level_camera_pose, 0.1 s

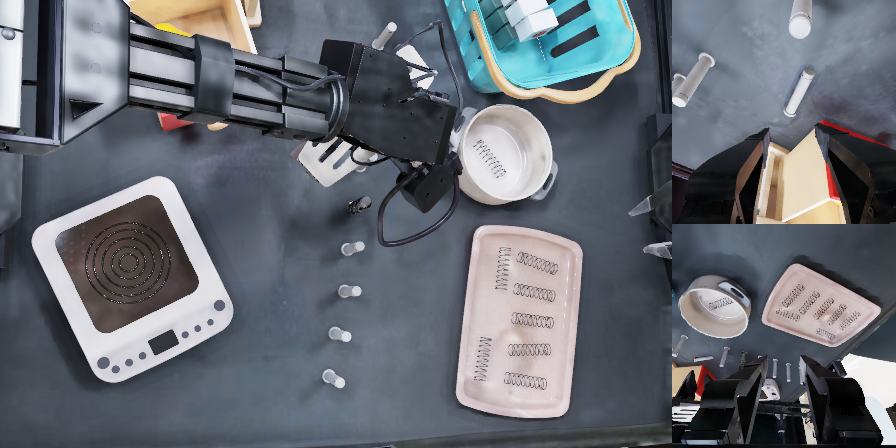R 440 540 60, -44 88 -15, 32 0 -95, 32. L 134 647 200, -14 93 35, -68 17 -72, 34. Camera 715, 22 97 10, 98 -22 0
R610635265456588485532500405032 L534662300486593535432517428034

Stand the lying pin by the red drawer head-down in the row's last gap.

L533661299475589538427509432034
